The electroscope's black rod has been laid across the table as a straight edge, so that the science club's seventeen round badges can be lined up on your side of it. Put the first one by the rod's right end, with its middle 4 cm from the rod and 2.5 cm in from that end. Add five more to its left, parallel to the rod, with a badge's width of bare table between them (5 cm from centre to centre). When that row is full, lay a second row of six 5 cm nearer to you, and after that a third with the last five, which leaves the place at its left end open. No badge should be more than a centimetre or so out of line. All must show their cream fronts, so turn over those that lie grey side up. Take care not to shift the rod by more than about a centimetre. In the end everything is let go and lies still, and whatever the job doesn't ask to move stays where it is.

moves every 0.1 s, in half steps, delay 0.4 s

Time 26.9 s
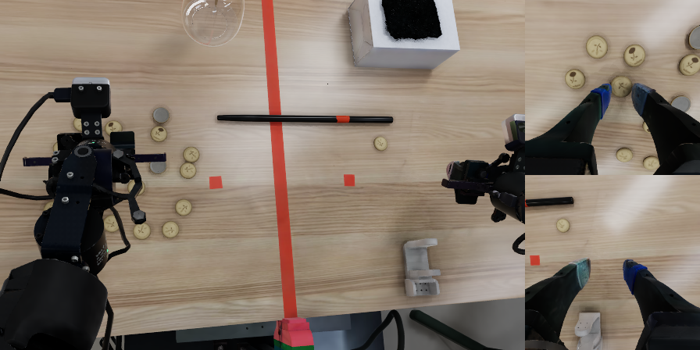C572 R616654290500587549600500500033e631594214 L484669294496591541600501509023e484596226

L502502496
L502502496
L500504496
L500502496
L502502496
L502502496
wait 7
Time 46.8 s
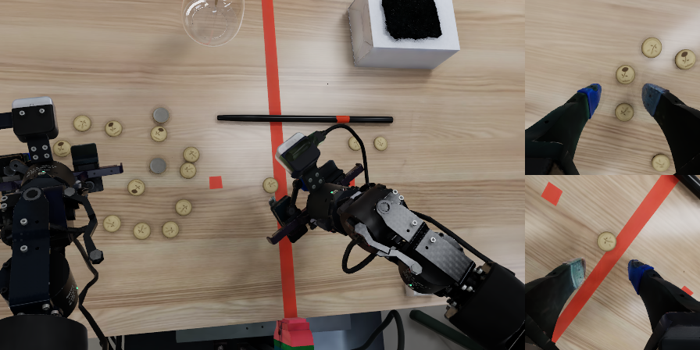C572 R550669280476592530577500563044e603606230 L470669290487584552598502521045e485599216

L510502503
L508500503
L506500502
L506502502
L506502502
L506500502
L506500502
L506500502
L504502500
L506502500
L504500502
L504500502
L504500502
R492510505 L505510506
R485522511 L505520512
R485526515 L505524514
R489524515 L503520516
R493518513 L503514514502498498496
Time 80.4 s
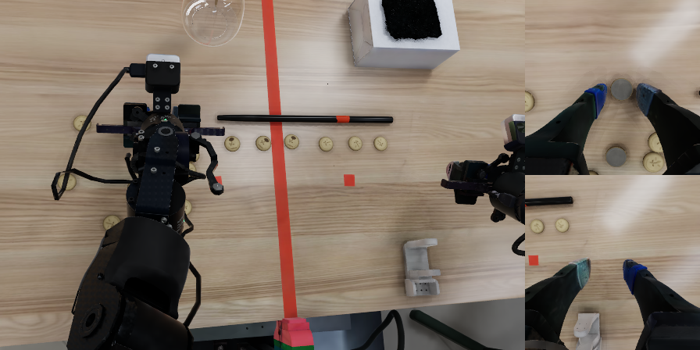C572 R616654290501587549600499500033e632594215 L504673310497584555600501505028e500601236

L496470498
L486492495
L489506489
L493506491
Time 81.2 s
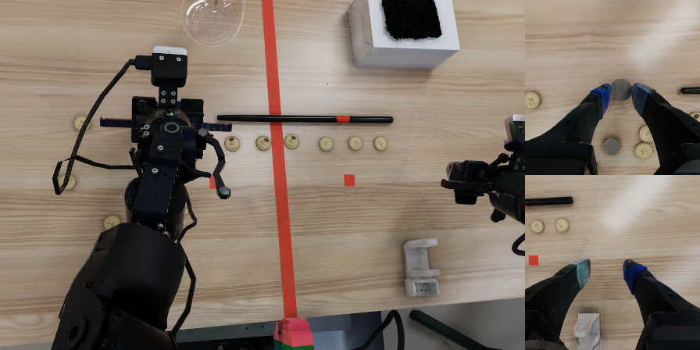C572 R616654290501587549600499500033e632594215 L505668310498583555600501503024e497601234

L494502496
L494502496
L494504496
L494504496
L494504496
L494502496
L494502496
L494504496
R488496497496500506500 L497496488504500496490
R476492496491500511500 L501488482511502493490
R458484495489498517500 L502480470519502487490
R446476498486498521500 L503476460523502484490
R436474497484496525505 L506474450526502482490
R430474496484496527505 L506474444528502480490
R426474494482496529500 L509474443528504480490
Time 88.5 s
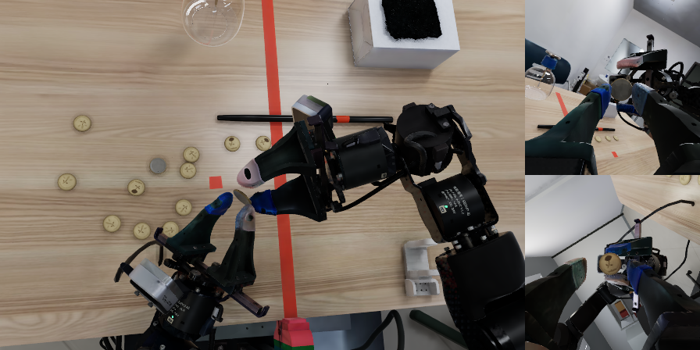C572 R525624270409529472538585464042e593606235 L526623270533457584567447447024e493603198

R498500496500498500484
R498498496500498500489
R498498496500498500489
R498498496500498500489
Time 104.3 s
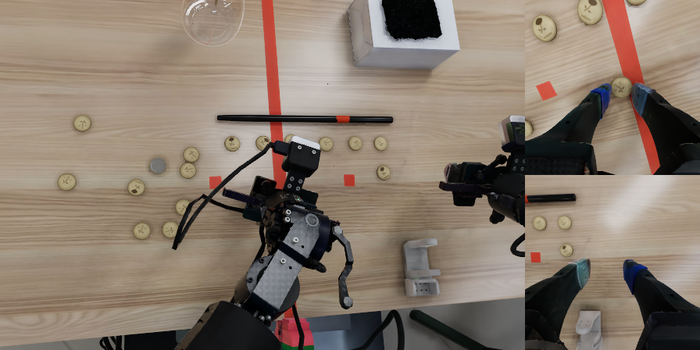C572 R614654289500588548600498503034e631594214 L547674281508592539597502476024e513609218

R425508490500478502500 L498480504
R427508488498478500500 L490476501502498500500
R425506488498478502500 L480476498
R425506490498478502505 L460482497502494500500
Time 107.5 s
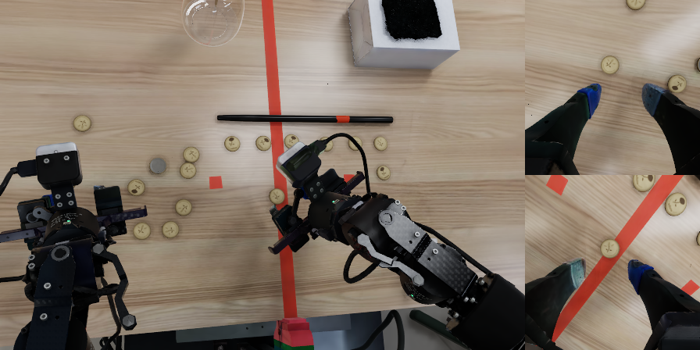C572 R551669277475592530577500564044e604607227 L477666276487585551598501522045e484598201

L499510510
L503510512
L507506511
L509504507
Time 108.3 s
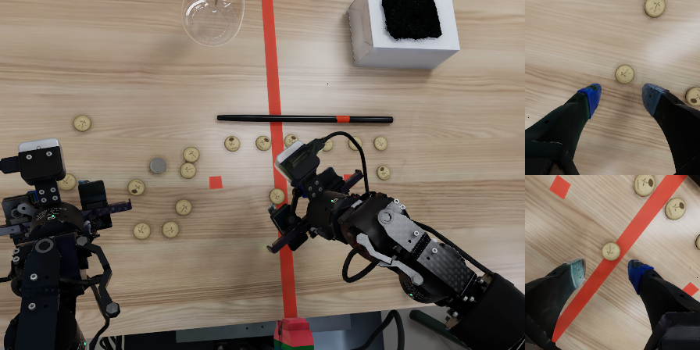C572 R550669277475592530576500565044e603607228 L473669278485584552597502524045e485599204

L508502503
L508502503
L508502503
L504500502
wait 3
R500510504 L500510506
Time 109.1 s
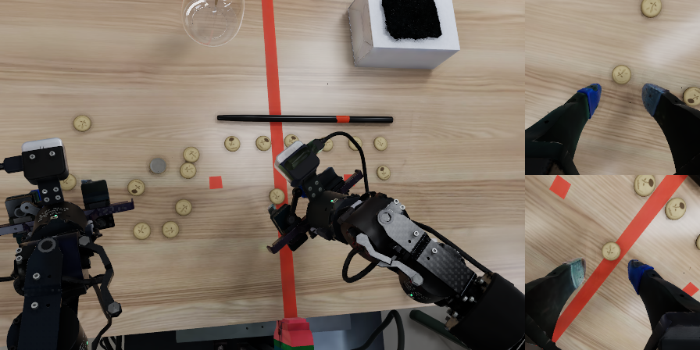C572 R550669277475592530576500565044e603607228 L473669278486584553597502524045e485599204

R497520508 L499518512
R497526508 L499522514
R496524506 L501520516
R498518504 L501516512500498498496
R498514502 L501510510
R498508502498500500468 L502506504500500500468
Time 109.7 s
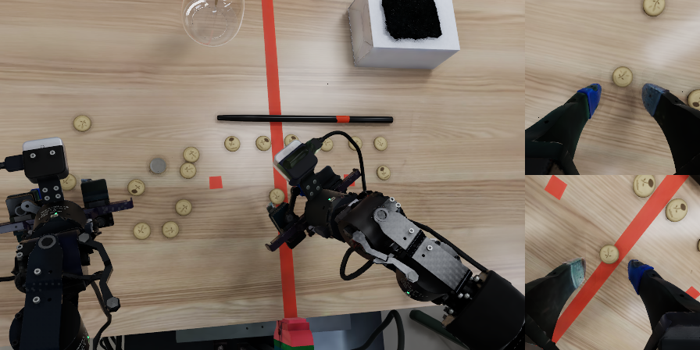C572 R550671278475592531576500565044e602607228 L473671279486584552597502523045e486600206

R498504500498500500468 L502506498498500500470
R500504496498500500480 L504506494498500500482
R500502496498500500490 L502506494498500500490
R500480494498500500490 L502484494498500500490
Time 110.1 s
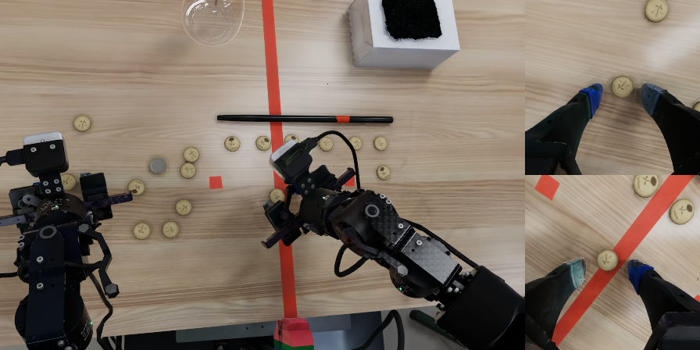C572 R549674280475592531576499565038e600607229 L472673282486583553597501524037e487601209

R500458496498500500490 L502462494498500500490
R498464500e518496505 L500468496
R502488498e512496505 L486486495
R504502496 L491502491
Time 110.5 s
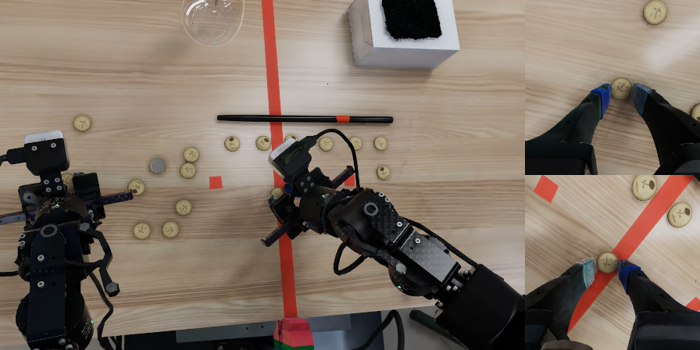C572 R549674280475592531576499565023e600607230 L473673282486583553597501524024e487601209

R504500500 L493502493
L495500494
L493500493
L493500493
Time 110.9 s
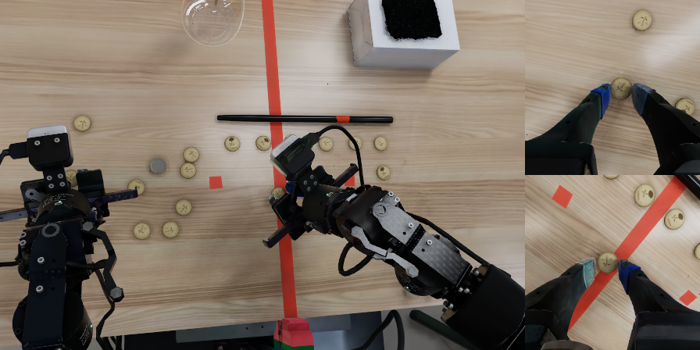C572 R548669279474592530576500566023e602606230 L475669282487583554597501522024e486600207

L492500495
L492500495
L492500495
L494500496
L494498498
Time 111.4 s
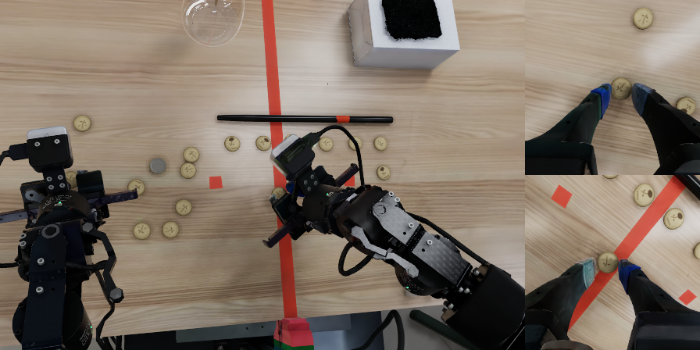C572 R548669279474592530576500565023e603606230 L474669282487584553597501522024e486600207

L494500498
L494500498
L494500498
L496498498
L496498498
L494500498
L494500498
L494498498
L496498500
L494500498
L496500498
hold
R514498503500502500490
R525494508500504500490 L496500498
R545496512500508500490 L496500498
R557496515500512500490 L496498498
R569498514500514500490 L510496499500502500490
R569500514500514500490 L522494500498506500490
R573502516500514500490 L546494502498512500490
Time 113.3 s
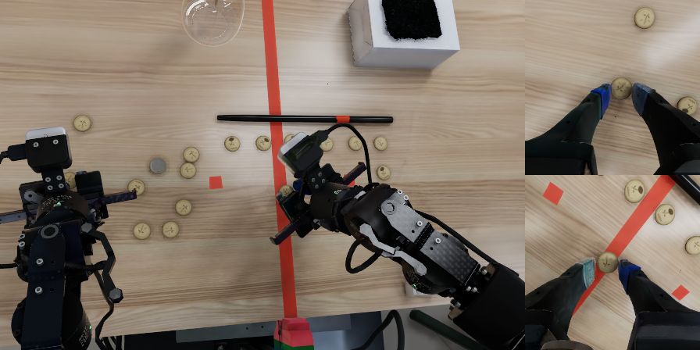C572 R552668281475592531577499564023e605606230 L474669282487584553597501523024e486600207

R571502516500514502490 L560494503500518500490
R567508517500512502490 L574498502500520500490
R559512517500512500490 L582500501498520500490
R535512509498508500490 L558502499498514498490
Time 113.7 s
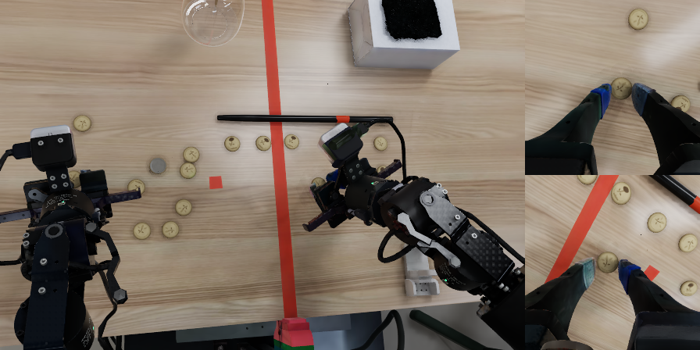C572 R565667284479592533583499556023e612604228 L476668282488584553598501521024e486600206

R527514508498506500490 L556500501500514496490
R527518512500506500490 L566500501500518498490
R523514510 L556500501498514498490
R515512509 L558500503500512498490
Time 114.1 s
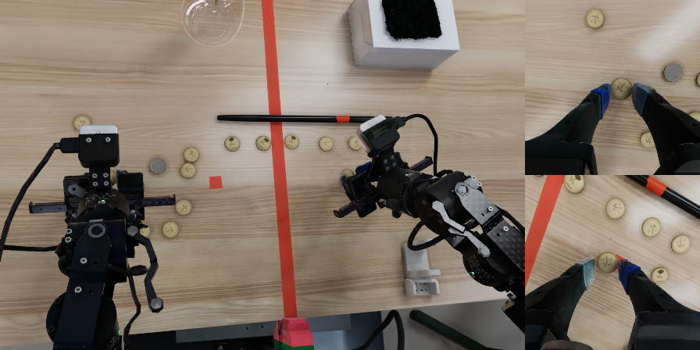C572 R577668288481592535587499550023e616603228 L489667283494584554600502509024e487601206

R509516511 L564496507502516500490
R505512508e488506499 L558496507500514498490
R500510506e486506499 L557496509500514498490
R492510503 L565496509502516500490
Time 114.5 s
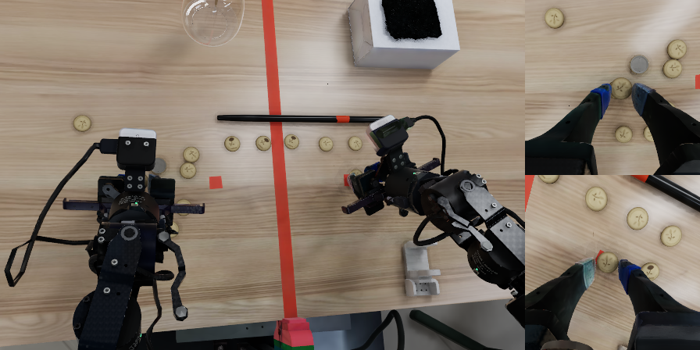C572 R581671289482592535588499547023e617603228 L498667282499584554600501500024e489602206

R496510500 L556496506502512498490
R496504502 L558496507500514498490
R496502502 L566498507500518500490
L555496508502514498490
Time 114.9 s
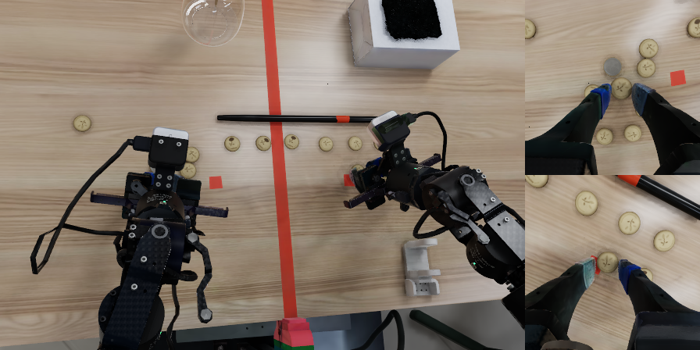C572 R582673291483592535589499546023e615603229 L508667283504584553599502490024e491603208

L557496509502512496490
R496502500 L566498507500516498490
R496500500 L556498506500514498490
R498500500500502502514 L557496509500514498490
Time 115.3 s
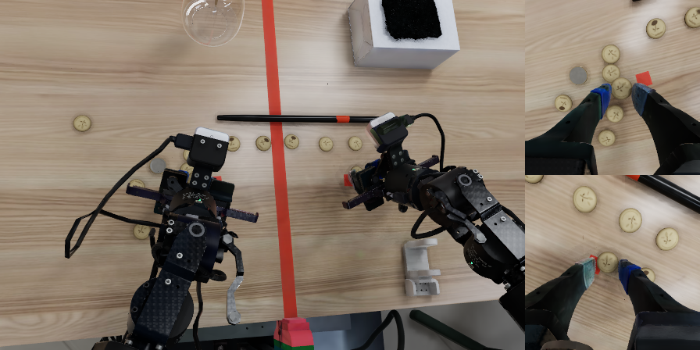C572 R582674291483592535589499546023e615603229 L519667284509584553598501480024e493604210

R498500500500502502511 L566498507500518500490
R498500500500500500507 L556498506500514498490
R500492498 L558496507502514498490
R502482498 L566500507502516500490
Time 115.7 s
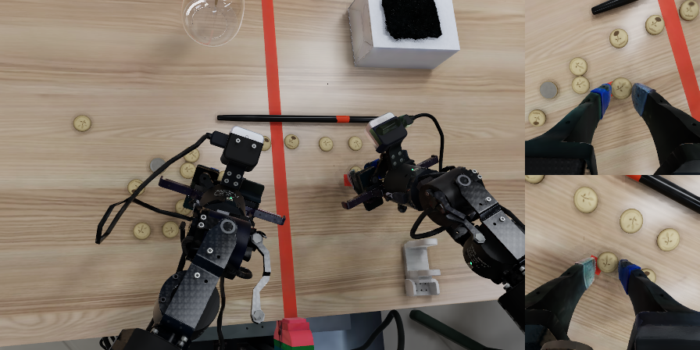C572 R582674291483592535589499546024e615603229 L528667285514584552596501472024e497606213

R500484500 L556498505500514498490
R516484499500506500500 L560496507500514498490
R523480494500510500500 L566498507500518500490
R520484498502508500500 L556498505500514498490
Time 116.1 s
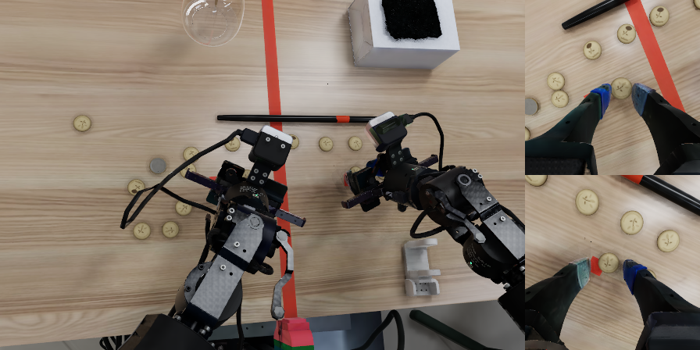C572 R581672291482592535588500547033e615603229 L538667286519584551593501463024e500607216

R529484494502510500500 L559494509502514498490
R543478493502516500500 L568500507502518500490
R537484495502514500500 L558498505500514498490
R537484495502514500500 L555498510502512498490
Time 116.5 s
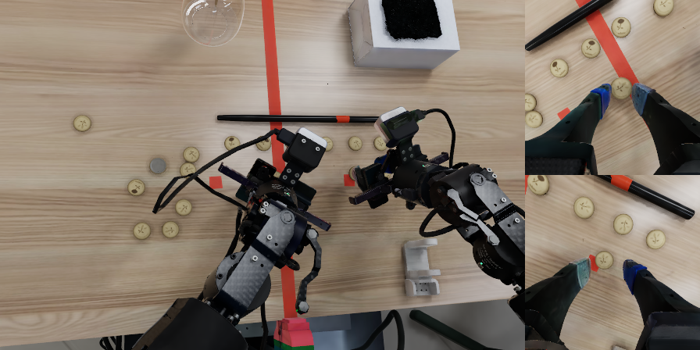C572 R584669292483591537590499544033e617602227 L549667286524584548589501454024e505608220

R549480494502520502500 L557506513502514500490
R567474495504524500500 L565510511502516498490
R565476495504524500500 L563508513502514496490
R561476493504524500500 L545510514502510498490
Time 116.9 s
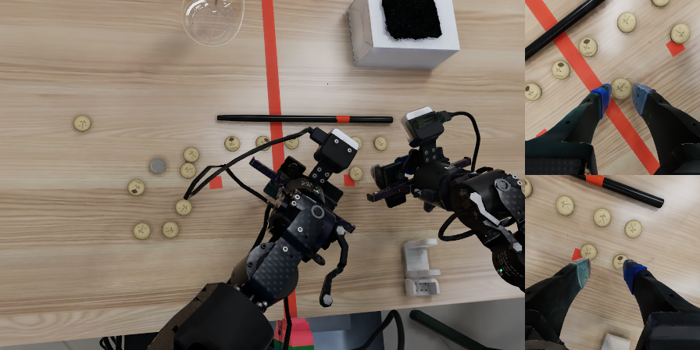C572 R590665291486591540593499536033e621601224 L558668287528585545584501446024e511608224

R561474495504524500500 L533512513502506500490e523486534
R559476495504520500500 L521510512e514488529
R553478494504518500500 L511506511
R545482496504516500500e506496478 L507500511
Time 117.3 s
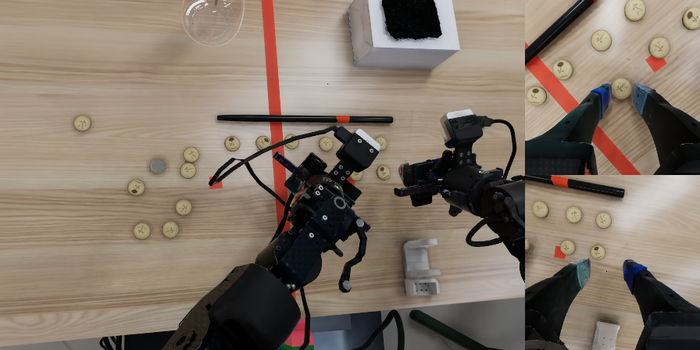C572 R601660291492589544598499520033e625599220 L568671288532584543580500440024e517607229

R536484497504514500500e501498482 L506500502
R524490496502510500500 L504500500
R512496495 L504500500
R506498496 L504500498500500500514
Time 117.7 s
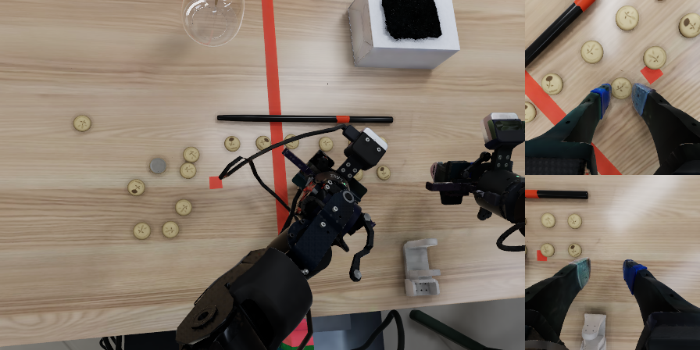C572 R612656291498588547600499506033e629596216 L571673290533584543578501438024e520605233

R504500496 L504500498498500500511e493496511
R502500496 L502490498498502500507e485496511
R502500496 L496480504
R502500496 L479474506502496502500
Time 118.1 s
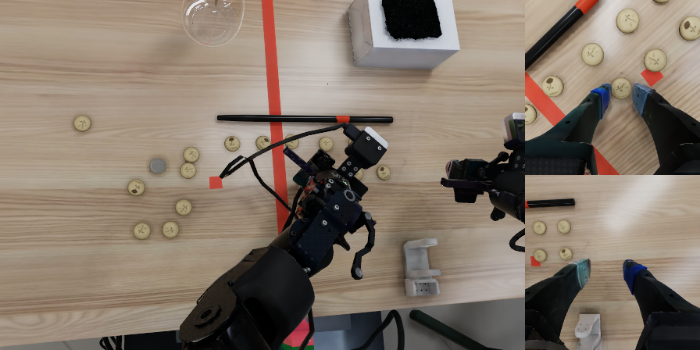C572 R616654291500587549600499501033e629596214 L571674290533584544579501438025e521605233

R502500496 L472476502502494500500
R502500496 L454482498500490500500
R502500496 L434492495496484502500
R502500496 L422496496496482504505
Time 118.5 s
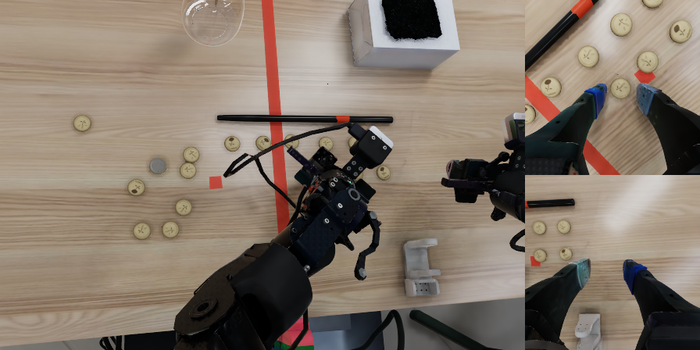C572 R616654291500587549600500501033e629596214 L572671290533584542578500438033e518605234

L418498493498482502505
L416498491496482502505e443494481
L414500491496480504500e445492482
L414498495498482504500
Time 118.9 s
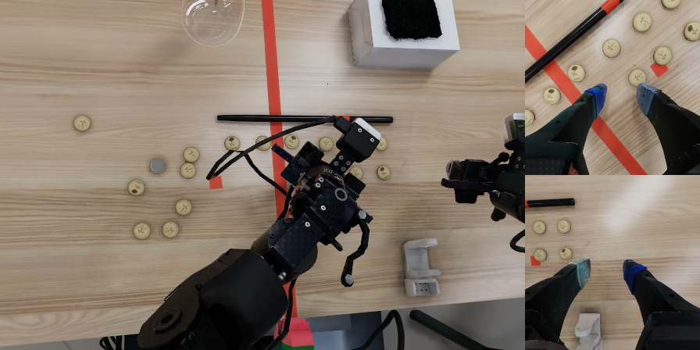C572 R616654290500587549600499501033e629596213 L564667290530584545583501444034e511605232

L420498492496484502500
L416498493496482504505
L416498493496480504505
L418500491496480502505
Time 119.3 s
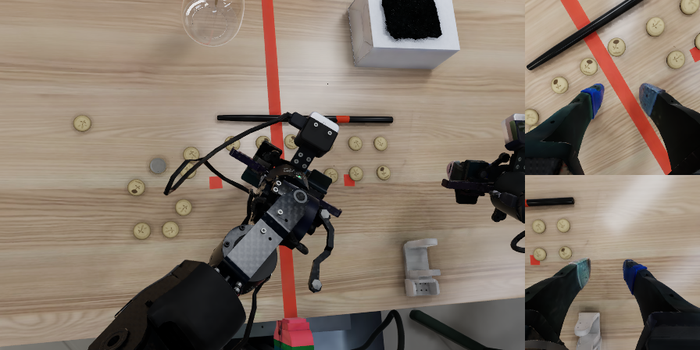C572 R616654290500587549600499501033e629596213 L549665290524585547589500454039e501604228

L420500492498482502500
L446500494498488504500
L454504496498490502500
L460504499498490500500
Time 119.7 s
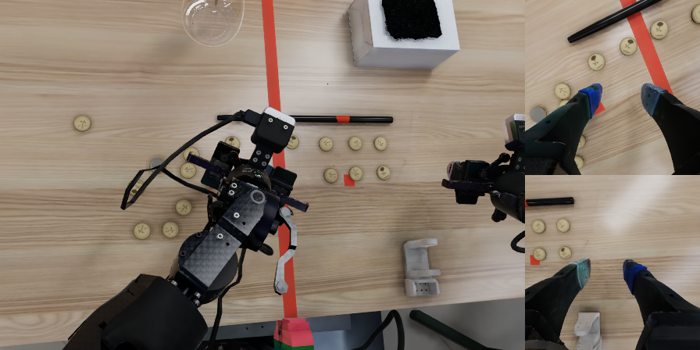C572 R616654290500587549600499501033e629596213 L535664289518586548594500465044e494603224

L458506501498490502500
L466508501498492502500
L472510502
L476510502500496500500
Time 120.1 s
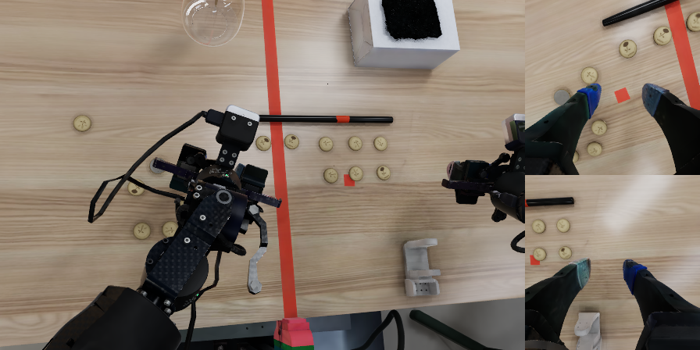C572 R616654290500587549600499501033e629596213 L525664289513587548596500473045e490601222

L480508500
L488508501498496502500
L490510503
L492510505
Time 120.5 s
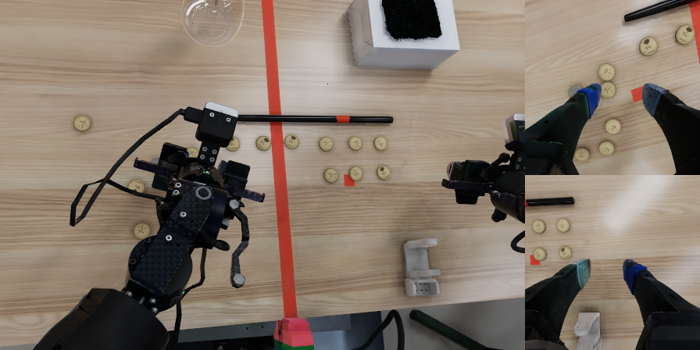C572 R616654290500587549600499501033e629596213 L519666290511587548597500478045e488600221

L497508508
L505508510
L507504509
L507500507
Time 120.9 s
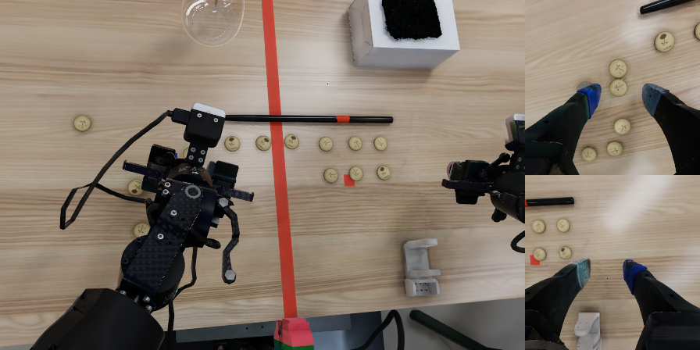C572 R616654290500587549600499501033e629596213 L515668289508588547598502480045e488600221

L506498504
L506498502
L506498502
L506498502
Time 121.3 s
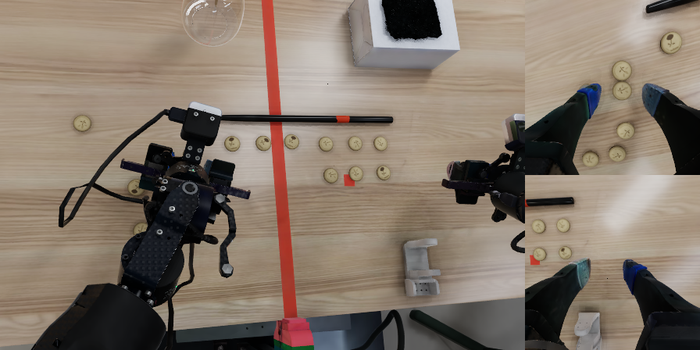C572 R616654290500587549600499501033e629596213 L515669290508588547598502480045e489601222

L504498502
L506498502
L504500502
L504500502
L504498502
hold
L504498502
L504508506
L505518512
L507522515
L509522515
L507516513502500498496
L505512508
L502506502500500500468
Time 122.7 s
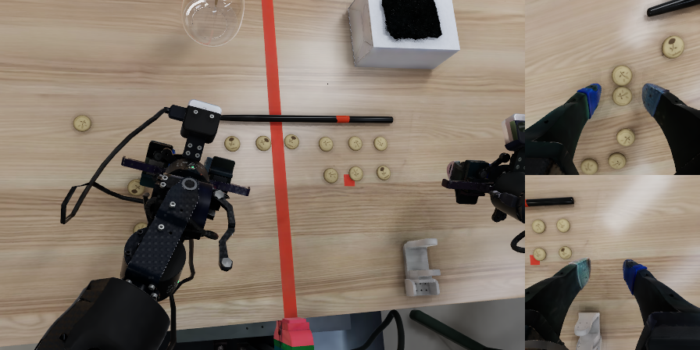C572 R616654290500587549600499501033e629596213 L515671292508588547598501481045e491601223

L500506498498500502470
L500504496498500502482
L500506494498500502490
L498484494496500502490
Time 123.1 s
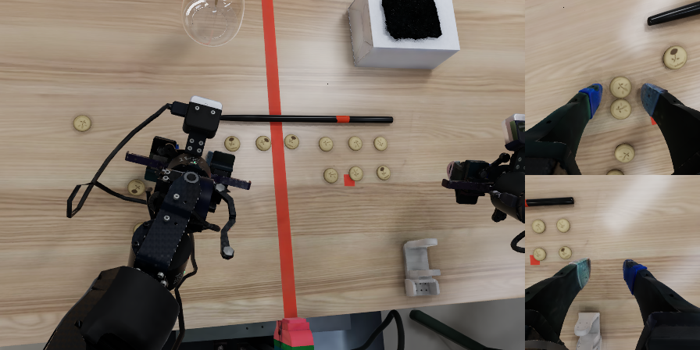C572 R616654290500587549600499501033e629596213 L516674295509587549598501481037e493602225

L498462494496500500490
L498468500
L490490497
L491504493
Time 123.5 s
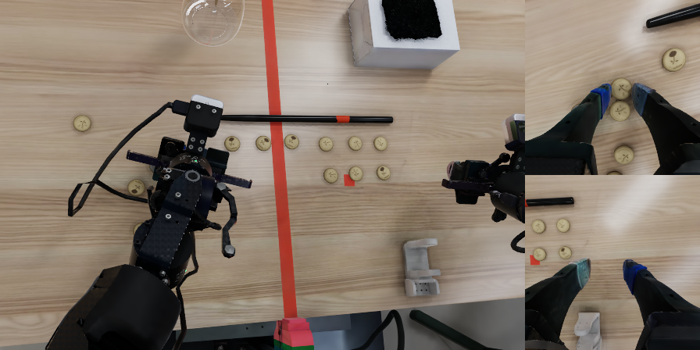C572 R616654290500587549600499501033e629596213 L517673295509587548598501481024e494602226

L492504495
L492502495
L494502496
L494502496
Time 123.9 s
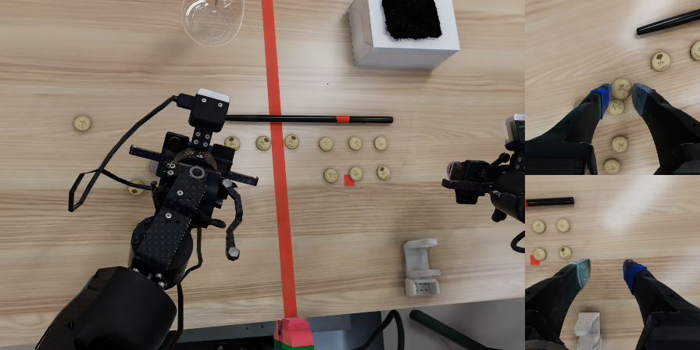C572 R616654290500587549600499501033e629596213 L518669295510587548598500480024e492601225

L494502496
L494502496
L494502496
L494502496
L494504496
L494502498
L496502500
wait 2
L510498497500502502490
L524494496500504502490
L547492492502508500490
L563494489500512498490
L580496484498514498490
